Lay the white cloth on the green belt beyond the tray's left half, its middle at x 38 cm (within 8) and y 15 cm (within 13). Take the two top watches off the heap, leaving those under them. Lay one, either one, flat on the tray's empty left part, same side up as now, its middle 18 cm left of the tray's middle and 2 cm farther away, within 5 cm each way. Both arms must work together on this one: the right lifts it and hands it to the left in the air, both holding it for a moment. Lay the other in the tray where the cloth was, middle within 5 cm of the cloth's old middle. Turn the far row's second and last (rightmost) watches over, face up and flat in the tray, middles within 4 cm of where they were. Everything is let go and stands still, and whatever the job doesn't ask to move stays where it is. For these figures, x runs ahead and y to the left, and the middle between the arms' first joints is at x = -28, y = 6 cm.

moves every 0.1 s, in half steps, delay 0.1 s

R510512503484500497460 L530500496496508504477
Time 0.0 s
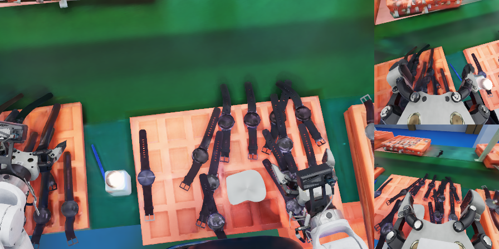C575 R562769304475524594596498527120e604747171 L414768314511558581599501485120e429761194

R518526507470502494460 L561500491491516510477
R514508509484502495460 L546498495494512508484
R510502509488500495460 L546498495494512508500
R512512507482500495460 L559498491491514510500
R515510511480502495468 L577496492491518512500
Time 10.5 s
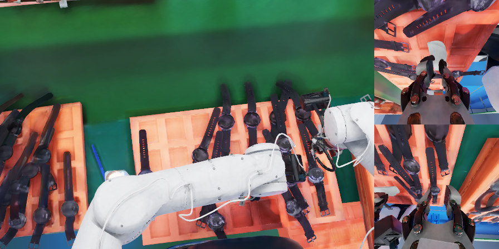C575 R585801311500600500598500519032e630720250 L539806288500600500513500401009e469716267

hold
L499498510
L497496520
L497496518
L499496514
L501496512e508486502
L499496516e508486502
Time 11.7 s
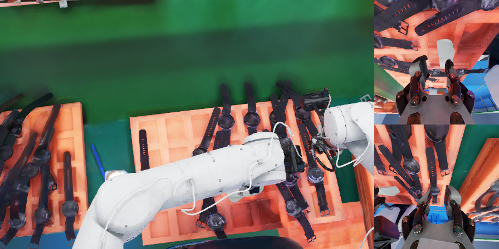C575 R585801311500600500598500519032e630720250 L538804293500600500513500401052e470714267

L500500502500500500510
hold
hold
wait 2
L499508482500492508500
L496512468497486516500
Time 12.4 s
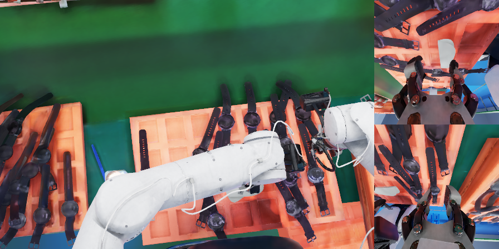C575 R585801311500600500598500519032e630720250 L538804293498600500516500401061e471714267

L498516460497488516500
L497510478500492508500
L497514488498496504500
L496518492498498504500
L498520492500496504500
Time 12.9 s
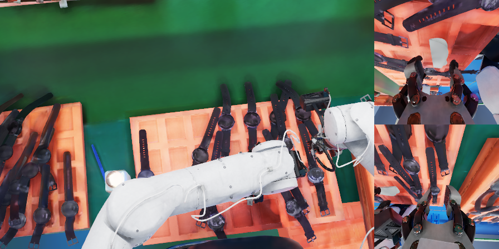C575 R585801311500600500598500519032e630720250 L537807288490599498522500402061e475715265

L498518492500498504500
L498514494e512496497
L498514496e510496497
L498514504
L498514504
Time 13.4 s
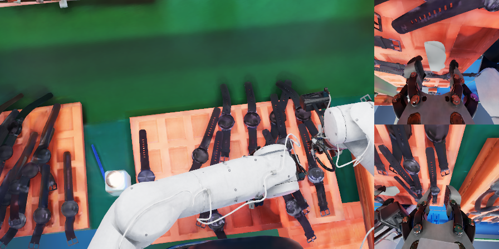C575 R585801311500600500598500519032e630720250 L537811287488599497523500403061e477716264

L498508498
hold
L500502500500498500460
L498502502500498500460
L498502500500498500460
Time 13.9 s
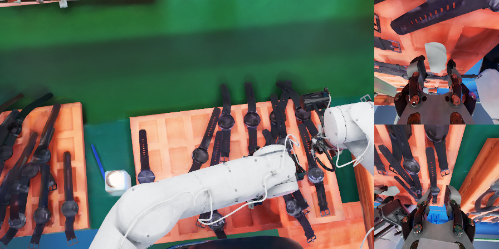C575 R585801311500600500598500519032e630720250 L537811287488599497524500403037e478717263

L500502498500500500464
L500502500500500500465
L500500500500500500465
hold
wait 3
L498470500
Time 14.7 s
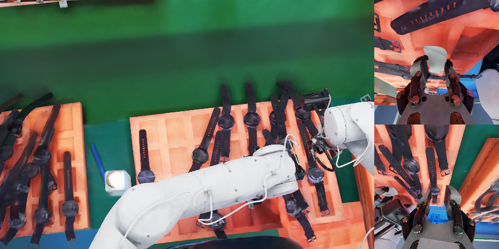C575 R585801311500600500598500519032e630720250 L537812286488599497524500403036e477716264

L498440502
L502452506
L489456515504502500490
Re504482504 L473448523
Re504480506 L472446529504500500490
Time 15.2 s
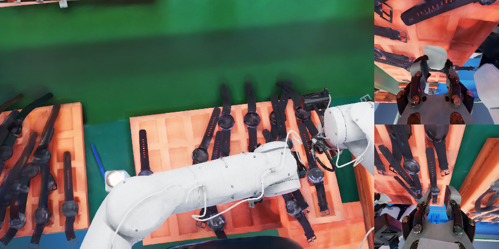C575 R585801311499600499598501519032e630720250 L535800288488599498523501403036e473710267

R504498502 L462468536508502498490
R500498500 L452486543512502499490e459460518
L439492551514502501490e457458516
L458492536510502503490
L460496534508502502490
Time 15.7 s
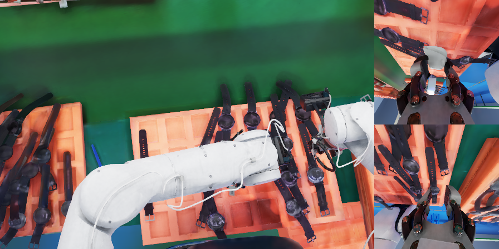C575 R585801311500600499598500519032e630718251 L524796298488599506523509403036e463703271

Re502482506 L454498540510504501490
Re502480506 L439498551512502501490
L460498532506500500490
L462498532506502500490
L454498541510504501490e472478502
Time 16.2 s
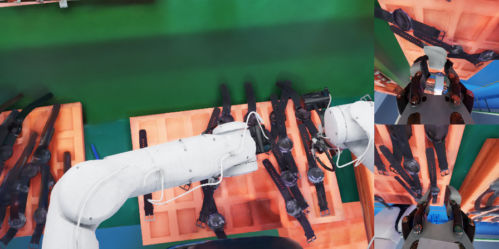C575 R585800311500600500598500519032e630716251 L514796306489598514520516403036e455700272

L439498551512502501490e464478502
L460498532508500500490
L460498530508500500490
Re502484506 L454498540510502501490
Re502482506 L439498551510502503490
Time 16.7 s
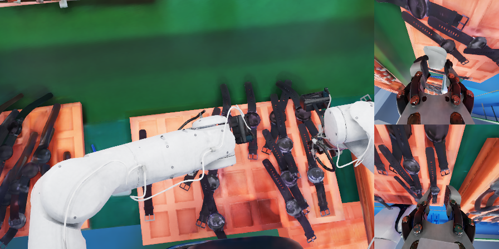C575 R585801311499600499598501519032e630715252 L502796316489597522519524405036e448697272

L460498532506502500490
R490514497 L460498532508500500490
R480532491 L452498541510502501490
R475540489500498500500 L439498549512502501490
R484526491 L460498532508500500490
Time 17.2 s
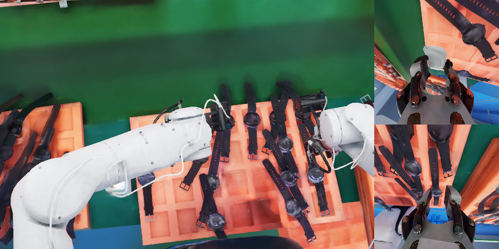C575 R583804311500600500598500519032e630715253 L492796325489595529518531407036e442696272

R494524494 L462500532506500500490e474508495
R498528498 L456500542508502500490e470510494
R498536496 L439502549510500501490
R500524498 L462502530508500500490
R500516498 L460508532508500500490
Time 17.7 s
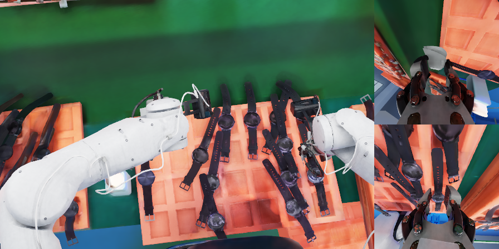C575 R581811310500600500598500519032e628718254 L480797336489592537516539409036e435697270

R500512500 L456512542510502499490
R498514500 L439514551510500501490
R500510498 L460510532
R500506498 L464514532506500500490
L464520538510502501490
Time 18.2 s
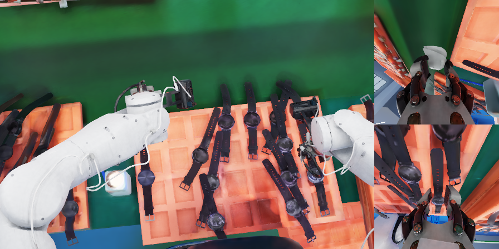C575 R581813310500600500598500519032e627719254 L471799345491589544515545412036e432699269

L454522538510500503490
L462520530506500500490
L477510519e494520496
R500500500500498500468 L481508517504500500490e496518496
R500500500500498500468 L487510515
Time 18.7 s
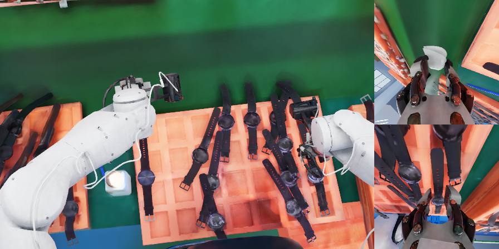C575 R581813310500600500598500520020e627719254 L464803352492587549514550415036e432703269

R502500500500500500480 L485512515
R502500502500500500483 L489510513502500502490
R500500502500500500483 L491508512
R500500500500500500483 L491506510504500500490
L491506510
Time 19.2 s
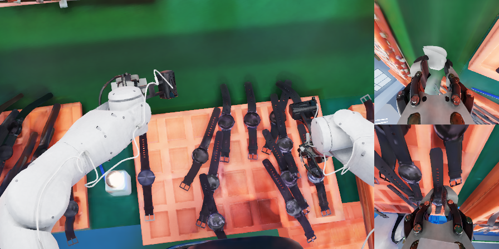C575 R581813310500600500598500520017e627718254 L461806355491585551514552416036e432706269

L491506510
L492504508
L500502504
hold
hold
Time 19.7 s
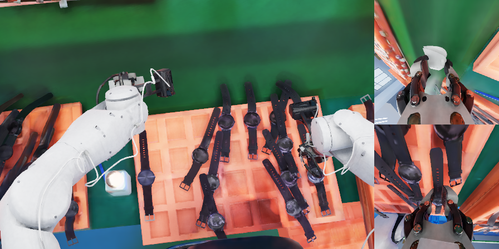C575 R581813310500600500598500520017e628718254 L459807356491585552514553416036e433707269

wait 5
R500474500 L500514508502502500490
R500450500 L499528516
R474440497 L497532510
R450446491 L498524502
R458468492 L498514500
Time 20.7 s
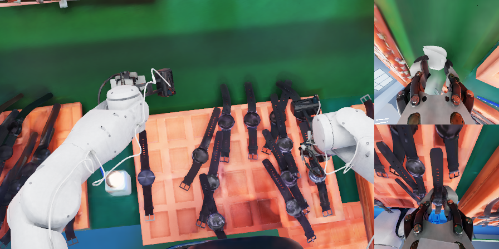C575 R577804308500600500598500519017e628716255 L460811359492585553513553416036e436711268

R453488489 L500510500
R439498483 L500508500
R425500476 L500510498
R427502476 L500506500
R427502476
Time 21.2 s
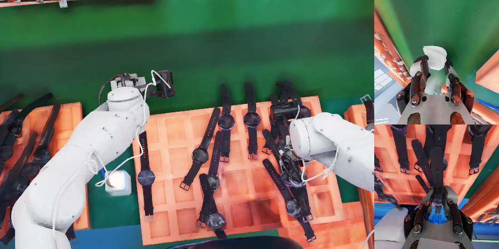C575 R564802305500600500598500519017e623717259 L460814359492585553513553416036e438713268

R429502476
R429502476 L500500500500500500523
R427502476 L500500500500500500523
R427500476 L500500500500500500521
R439508481 L500500500500500500505
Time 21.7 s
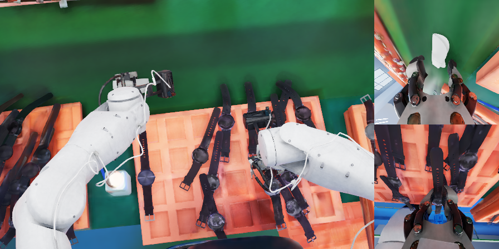C575 R547803300500600500598500519017e616721265 L460813359491585553513553416057e438713268

R453514483e467508520
R465518486e473506517
R474512491
R484514495
R494516496
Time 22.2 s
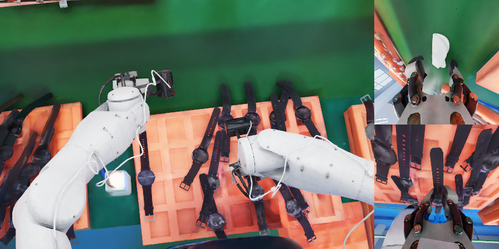C575 R539806297500600500598500520017e610723268 L460813359491585553513553416057e438713268

R496516496
R496514498
R496512498
R498512498
R496512500
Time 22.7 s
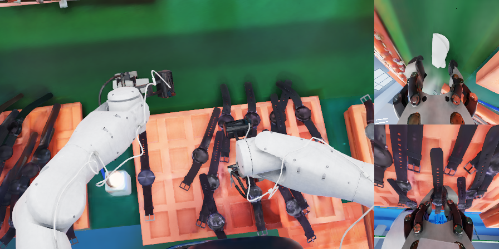C575 R539810297500600500598500520017e609726268 L460813359491585553513553416057e438713268

R496510498
R496506498
hold
R496500500500498500517
R496498500500498500517
